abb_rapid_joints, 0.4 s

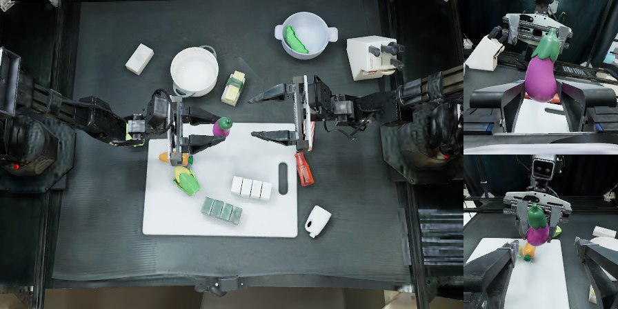R joints -7 -6 63 -8 -57 4, 16 -59 189, -1 100 -4, 100 1 1, 61. L joints 0 13 55 -1 -69 -10, 2 12 154, 0 -100 1, -98 0 19, 32. Camera -281 -12 1048, 25 0 -97, -2 -100 -1
T_ROB_R: MoveAbsJ [-6.6,-5.6,63.3,-7.7,-56.7,3.7], vmax, fine, tool0;
T_ROB_R: g_MoveTo 61.0;
T_ROB_L: MoveAbsJ [-0.1,12.5,55.1,-0.5,-68.5,-10.2], vmax, fine, tool0;
T_ROB_L: g_MoveTo 31.9;

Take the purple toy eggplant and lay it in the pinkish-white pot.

T_ROB_L: MoveAbsJ [1.2,15.8,52.7,-0.6,-72.6,-9.1], vmax, fine, tool0;
T_ROB_L: g_MoveTo 19.8;
